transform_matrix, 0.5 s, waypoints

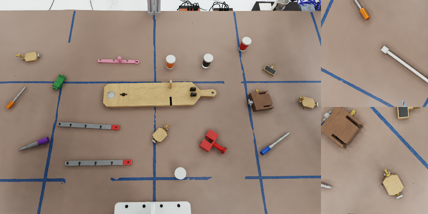R 459 -635 149, -2 -2 -100, 72 -70 0, 87. L 366 737 189, -1 6 -100, -89 -45 -2, 46. Camera 173 -11 813, 35 -2 -94, -2 -100 2
right matrix: 0.696 0.718 -0.021 0.459 0.717 -0.696 -0.022 -0.635 -0.030 0.001 -1.000 0.149; gripper: 0.087
left matrix: 0.453 -0.892 -0.007 0.366 -0.890 -0.452 0.062 0.737 -0.059 -0.022 -0.998 0.189; gripper: 0.046

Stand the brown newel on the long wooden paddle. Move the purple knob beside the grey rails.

right matrix: 0.024 1.000 -0.004 0.485 1.000 -0.024 -0.015 -0.475 -0.015 -0.003 -1.000 0.084
left matrix: -0.500 -0.865 0.044 0.356 -0.863 0.502 0.054 0.642 -0.069 -0.012 -0.998 0.152
